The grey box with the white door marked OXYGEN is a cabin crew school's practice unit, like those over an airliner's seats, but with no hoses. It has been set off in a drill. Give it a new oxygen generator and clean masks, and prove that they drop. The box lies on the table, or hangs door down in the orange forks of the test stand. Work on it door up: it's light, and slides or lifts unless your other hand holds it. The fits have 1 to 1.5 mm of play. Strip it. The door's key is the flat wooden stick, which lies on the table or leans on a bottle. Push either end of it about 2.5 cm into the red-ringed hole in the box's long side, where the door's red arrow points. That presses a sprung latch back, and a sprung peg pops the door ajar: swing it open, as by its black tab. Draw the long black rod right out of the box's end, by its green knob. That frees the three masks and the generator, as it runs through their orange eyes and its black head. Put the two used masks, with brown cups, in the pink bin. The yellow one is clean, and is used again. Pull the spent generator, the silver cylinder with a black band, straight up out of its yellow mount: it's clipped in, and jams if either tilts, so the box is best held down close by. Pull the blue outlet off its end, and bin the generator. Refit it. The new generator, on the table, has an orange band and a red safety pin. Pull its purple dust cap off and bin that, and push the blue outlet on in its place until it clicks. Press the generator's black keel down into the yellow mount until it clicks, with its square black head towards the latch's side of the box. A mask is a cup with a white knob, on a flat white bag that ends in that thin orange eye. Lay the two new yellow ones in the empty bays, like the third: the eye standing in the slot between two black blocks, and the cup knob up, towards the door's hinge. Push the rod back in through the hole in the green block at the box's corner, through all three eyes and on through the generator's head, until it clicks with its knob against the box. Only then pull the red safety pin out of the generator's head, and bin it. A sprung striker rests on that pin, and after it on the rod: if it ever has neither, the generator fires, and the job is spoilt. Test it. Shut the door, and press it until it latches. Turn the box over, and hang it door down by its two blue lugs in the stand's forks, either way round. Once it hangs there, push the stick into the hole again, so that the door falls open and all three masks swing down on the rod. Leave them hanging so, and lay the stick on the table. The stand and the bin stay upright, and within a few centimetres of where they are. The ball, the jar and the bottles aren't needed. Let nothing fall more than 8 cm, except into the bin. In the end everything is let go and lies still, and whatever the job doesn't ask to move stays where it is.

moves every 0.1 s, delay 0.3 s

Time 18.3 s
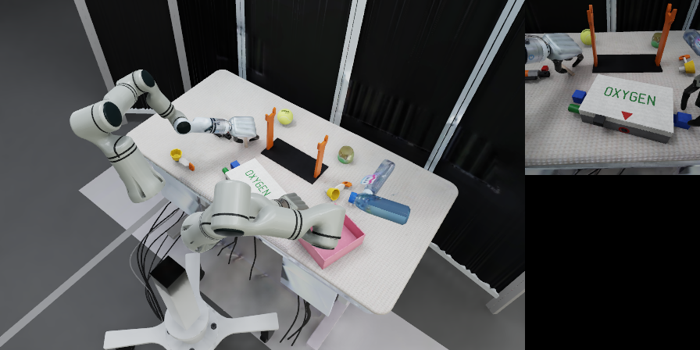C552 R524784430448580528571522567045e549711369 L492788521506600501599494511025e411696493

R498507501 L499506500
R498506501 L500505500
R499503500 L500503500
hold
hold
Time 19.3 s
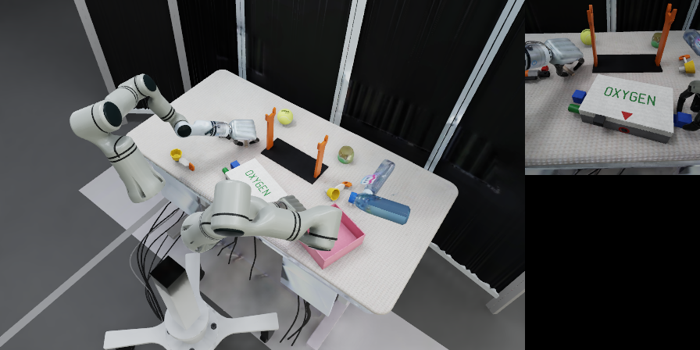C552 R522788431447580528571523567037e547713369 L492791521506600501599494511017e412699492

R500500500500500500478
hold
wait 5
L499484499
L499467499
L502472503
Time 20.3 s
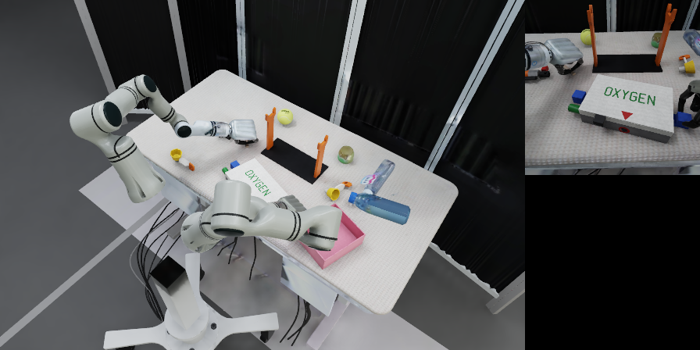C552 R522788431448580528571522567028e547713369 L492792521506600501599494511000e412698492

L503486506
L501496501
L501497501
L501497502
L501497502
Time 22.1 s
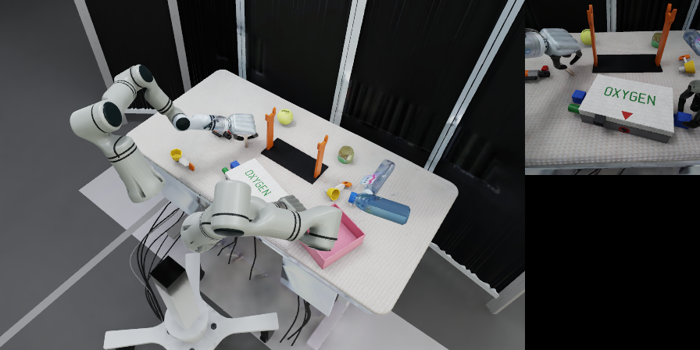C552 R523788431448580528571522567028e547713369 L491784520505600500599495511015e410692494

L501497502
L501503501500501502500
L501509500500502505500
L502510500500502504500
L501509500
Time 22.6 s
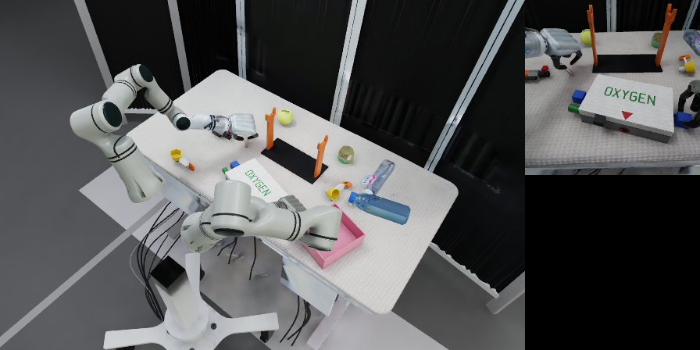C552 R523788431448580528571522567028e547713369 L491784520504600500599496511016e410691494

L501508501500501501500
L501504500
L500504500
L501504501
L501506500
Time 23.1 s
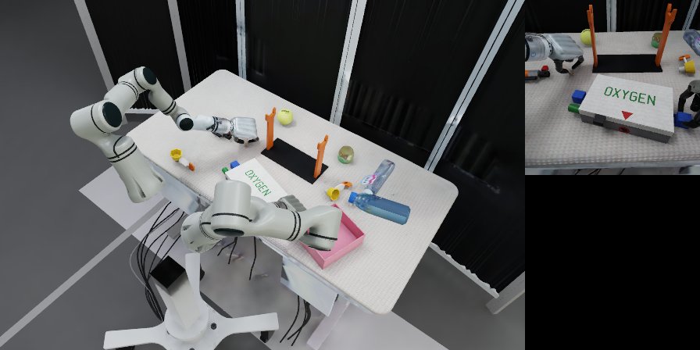C552 R523788431448580528571522567028e547713369 L491789520499600499600501509016e413693493

L501506501
L501503500
hold
hold
hold
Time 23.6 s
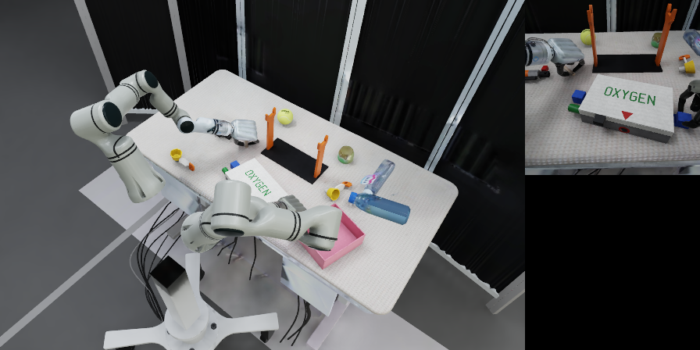C552 R523788431448580528571522567028e547713369 L492792520498600499600502509016e414695493

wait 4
L500501501500500500480
L500502500500500500480
L500501500500500500493
L500501499500500500493
L499501500500500501493
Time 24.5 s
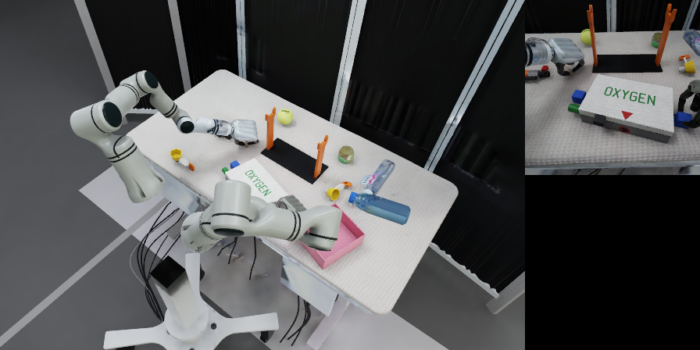C552 R523788431448580528571522567028e547713369 L492792520499600500600501509012e414696493

hold
hold
hold
hold
hold
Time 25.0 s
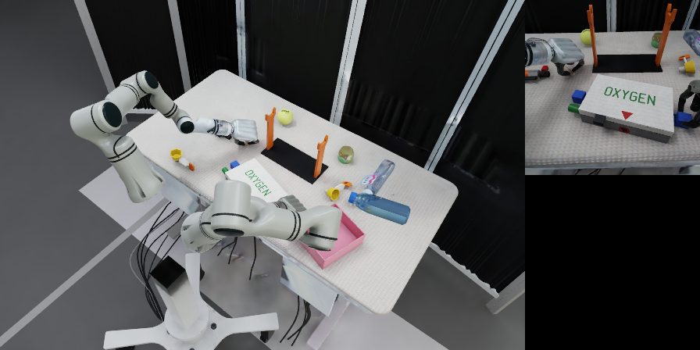C552 R523788431448580528571522567028e547712369 L492792521499600500600501509011e413695493

hold
R508485502 L500479499
R516469504 L500458499
R527473512503498499490 L497455496502501497493
R532487516503496499490 L490466491504503496493
R531494513502497499490 L487478486502503497493
R517495508 L483485483504503497493
R504497504 L481489478506505496493
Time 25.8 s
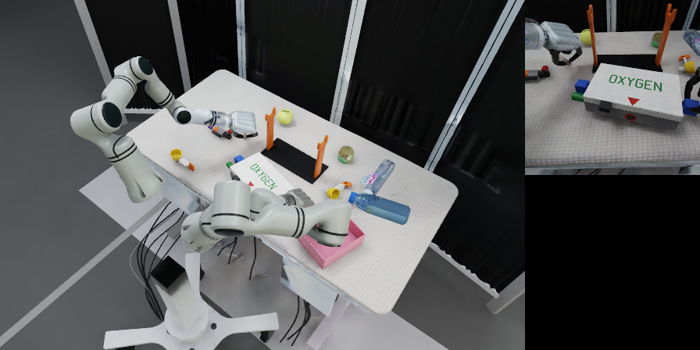C552 R530780433447580527569522569028e552704367 L490779518499600501600501506011e411684495

R500498502 L478495474504505496493
R501498502 L479493476504505496493
R501498503 L479492475505505496493
R501498503 L481492475505505496493
R501498503 L481492474504505496493
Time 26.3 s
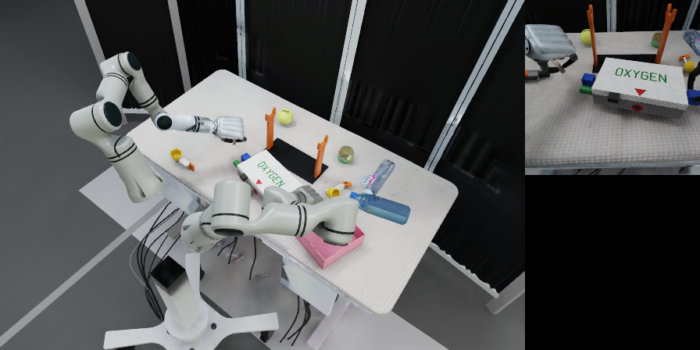C552 R536779435447580527568522570028e554698364 L480774506503600508600497497011e402682496

R500498503 L481491473504506496493
R500498503 L481492474504506496493
R499500509501499500490 L483491474505506497493
R497502516502498500490 L483491471505506498493
R495502520502496499490 L484491471503506497493
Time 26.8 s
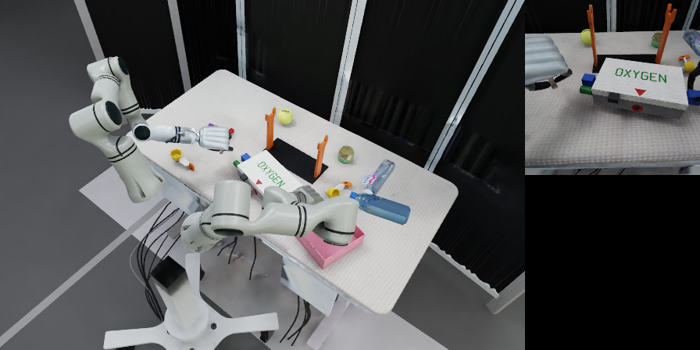C552 R536779435446580527568522570028e554698365 L469771492510598516599492486011e392685495

R490502519502496499490 L485492471503506498493
R487502519502497499490 L487492469504507499493
R485502517501497500490 L488492468502508499493
R483501517 L489494468501509500493
R480500517501498499490 L490496468502511502493
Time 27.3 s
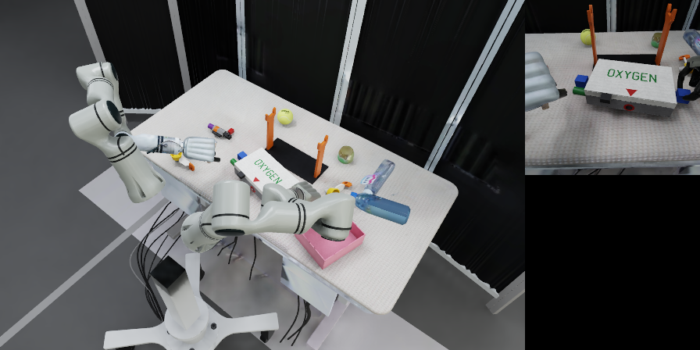C552 R533782441446580526565521573028e553700370 L460768477514596523596492473011e385687492

R480500515 L491498471501510502493
R477499517500498500490 L492506475499512504493
R474498520 L493513477497514507493
R470495524500498500490 L493522485496515508493
R470494523500497500490 L493528491494514508493
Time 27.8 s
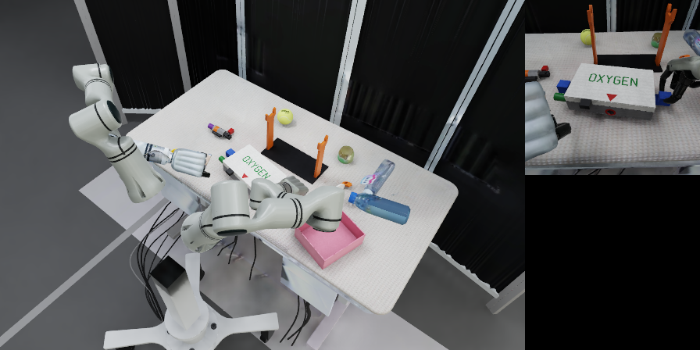C552 R523784448445580524563521575028e548705379 L455767461515596522590496456011e383687492

R475497520 L494530498495513507493
R481501516500499500490 L497526500495511505494
R487502512 L498521502496509504494
R492499509 L500512501498506502494
R494502506501499500490 L505507504499504500494
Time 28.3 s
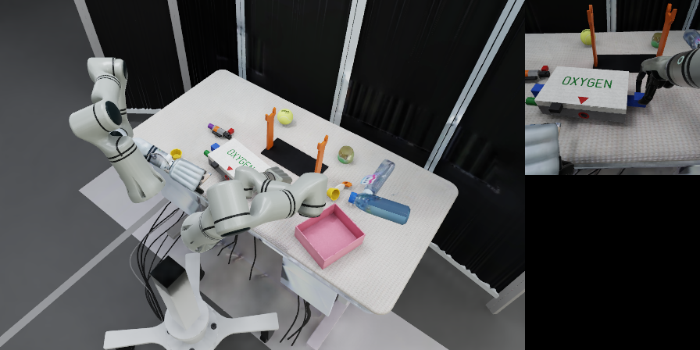C552 R510783457444580521560522577028e541709392 L450780455504600508577502437011e394684495

R496504506 L507506506498503500494
R496504506 L508506507
R496503505 L507504505499502500494
R496503505 L506503504
R497503505 L507502505499502500494
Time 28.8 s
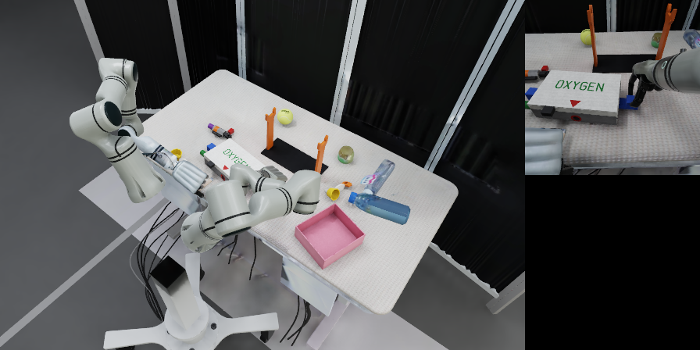C552 R507786460444580520560523577028e537711395 L450787457500600504572503431011e401686495

R497503504 L506503503
R497503503 L506503504499502500494
R497502502 L504501502
R498502501 L504499501
R498501500e500496504 L503499499
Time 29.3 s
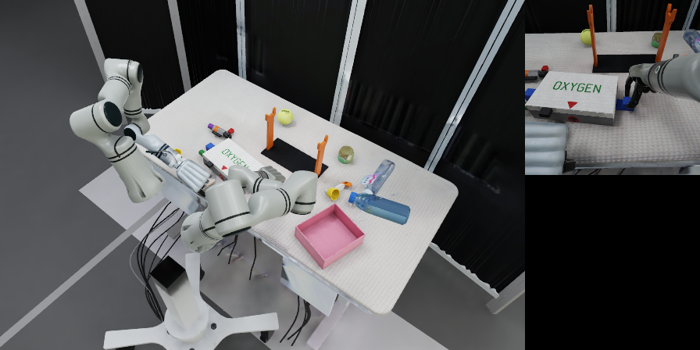C552 R505787461444580521560522577028e536713396 L452789459498600502570503429011e405687495

R498501499e500496503 L502499499
R499501499 L502498499
R499501499 L502498499
R499501499 L502498500
R499501499 L502498499
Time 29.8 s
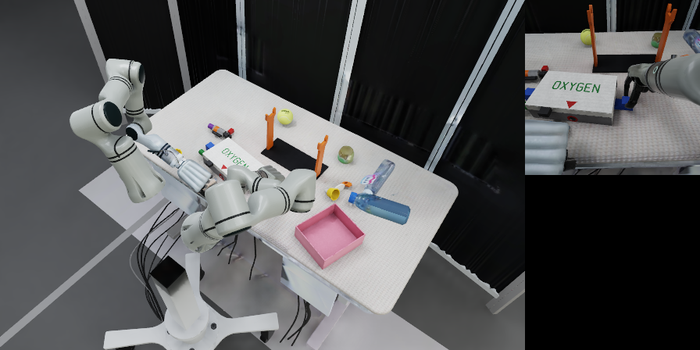C552 R505788462444580521560522577028e535712397 L453790460498600501570503428011e406687495

R498501499 L502498499
R499501499 L502498499
R499501499 L502498499
R499501499 L503498500
R499501499 L503498500
R499501499 L502499500
L506498504
L510498508500501499494
L513497509
L514498509
L514498508
L512497507
L512497507
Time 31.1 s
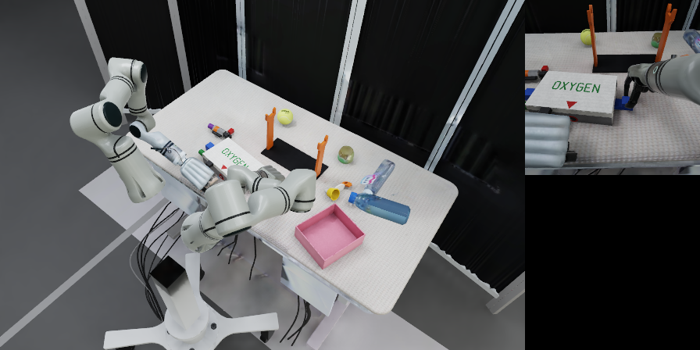C552 R505788462444580521560522577028e535712397 L455790463497600502569503428011e408686495

R498501499 L510497506
R497501499 L511496507
R496501499 L512496508
R496501499 L513496510
R495501499 L513496510
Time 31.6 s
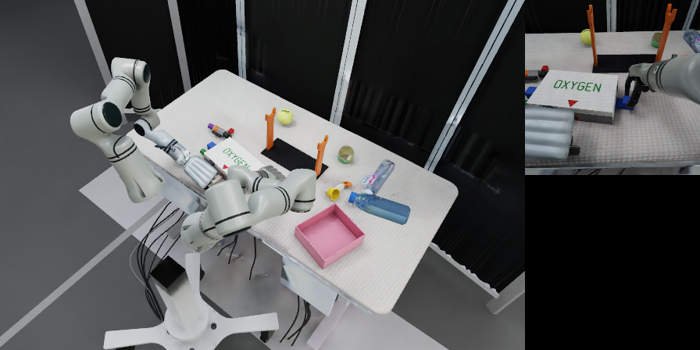C552 R506788462445580522561521577028e535712397 L457790464496600501568503427011e410686495

R494501499 L512496508
R494501499 L510496507
R493501499 L509496506
R493501499 L509496506
R493501499 L509496506
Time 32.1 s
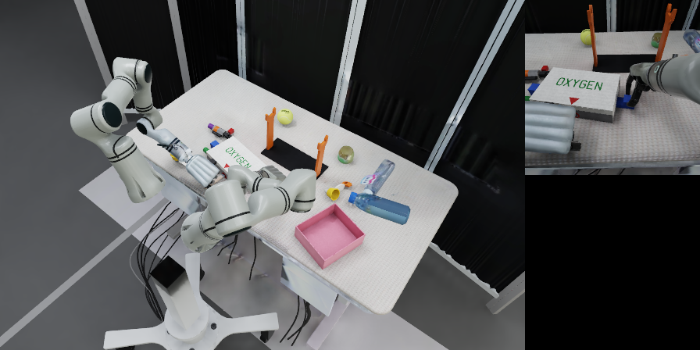C552 R507788462445581522561521576028e535712397 L459790466496600500568503427011e411686495

R493501499 L509496506
R493500499 L509496505
R493501499 L509495505
R493501499 L509495505
R493501499 L509496505
R493501499 L509496505
R493500499 L509495505
R493500499 L509495505
R493501499 L498496496
R493501499 L486495486
R494501499 L479496480
R496501500 L481490483493499497494
R496501500 L485482490488498493494
R496501499 L492475499486497490494
R496501499 L494473503485497490494
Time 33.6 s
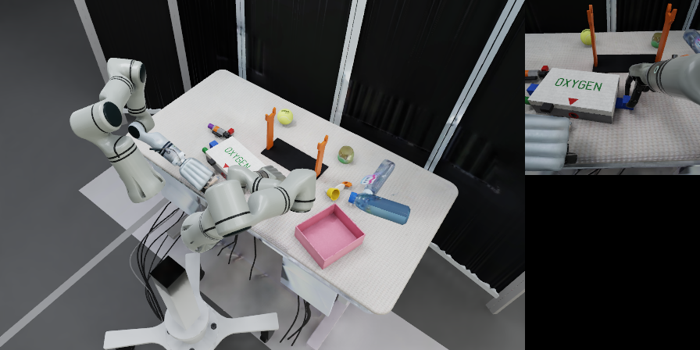C552 R506788462445580522561521577028e535712397 L453789461499600500569501427011e406686495

R496501500 L496470506486498490494
R496501500 L494469506486498490494
R496501499 L492467508485498490494
R496501499 L491467509485498490494
R496501500 L490466511486498489494
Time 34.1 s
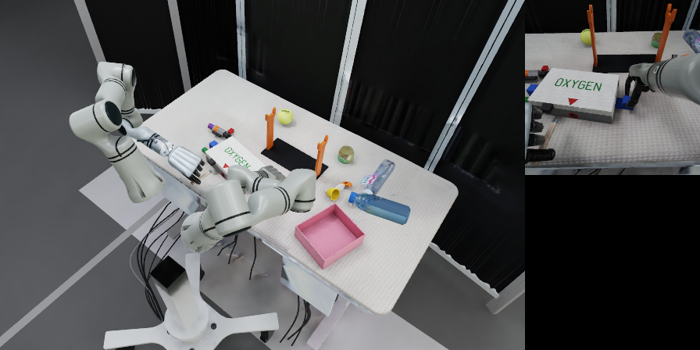C552 R506788462445580522561521577028e535712397 L449778461512597477571476434011e399689495

R496501500 L489464512485498489494
R496501499 L487463514485497489494
R497501499 L486463515486497489494
R497501499 L492478509492498493494
R496501500 L499492503499500497494
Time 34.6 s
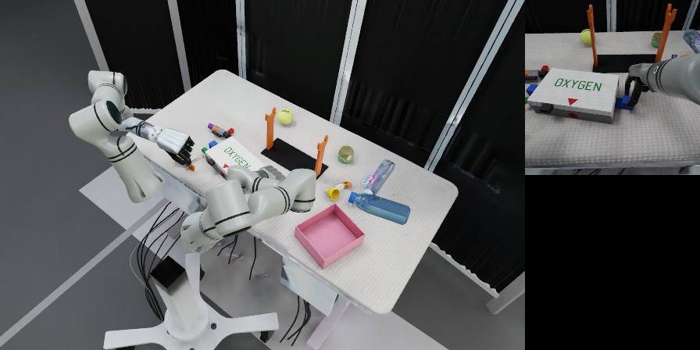C552 R506788462445580522561521577028e535712397 L443762466528584453567448447011e390695492

R496501500 L501497499
R497501499 L501497499e495499499
R497501499 L500498499e495500499
R497501500
R497501500
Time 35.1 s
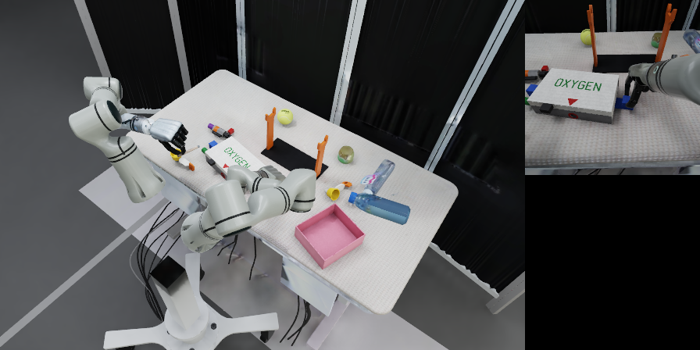C552 R506788462445580522561521577028e535712397 L440753470536575444564437456011e386699490

R497501499
R497501499
R497501500
R497501500
R497501499
R497501499
R496498499499498501490 L504513493505501503494
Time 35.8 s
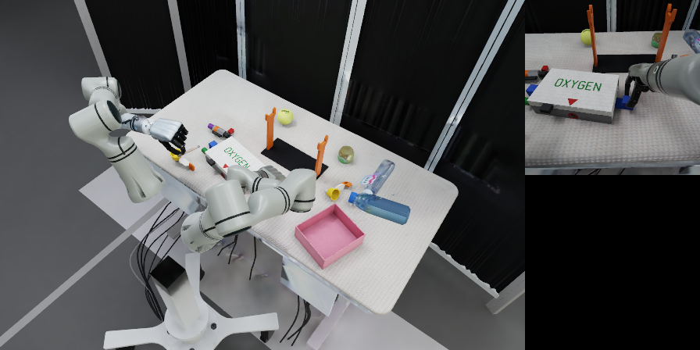C552 R506788462445580522561521577028e535712397 L440752470536575444563436456011e385698490

R496495499 L509525487510501506494
R497494500 L508525485509502507494
R500499502501499499490 L507525486510502508494
R502503503 L508530485513503508494
R502503503 L505523488509503507494
R502502501 L504524489510502508494e504491503
R502502500 L506530488514502509494e505489503
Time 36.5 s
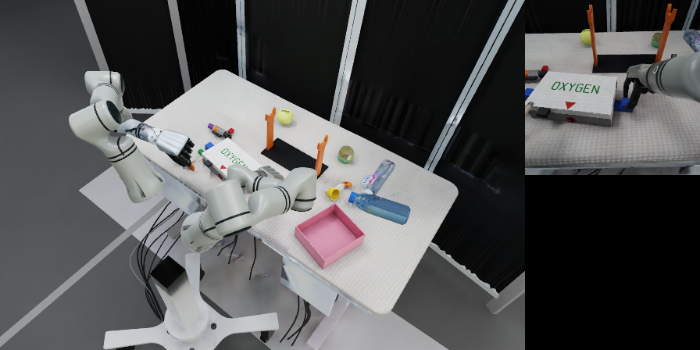C552 R504787461443580518558523578028e536711398 L444762465529585456567449446011e388694492

R502501500 L504520491509502506494
R502501500 L503519493509502506494
R502501499 L505527492514502508494
R502501500 L504530490515503511494
R502501500 L502525493514502510494
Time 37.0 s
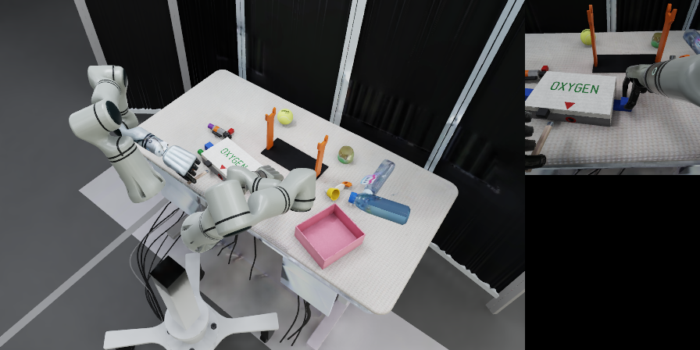C552 R504788462444580519558521579028e535712398 L446776459515596475570471434011e392690494

R502501499 L500516496509501506494
R502501500 L504508502504501504494
R502501500e501496502 L509505508503501502494
R502501499e501495503 L511503508
R502501499 L508503506502500501494
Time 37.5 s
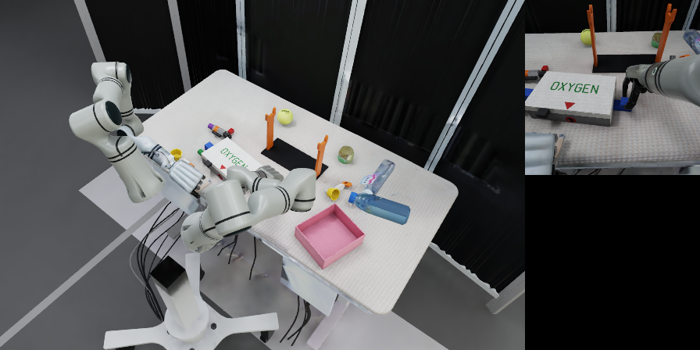C552 R504788462444580519558521579028e535712398 L448787455502600495569495428011e395688495

R502501500 L507502505
R502501500 L506502504
R502501500 L505502505501501501494
R502501499 L506502505
R502501499 L506502505502500501494
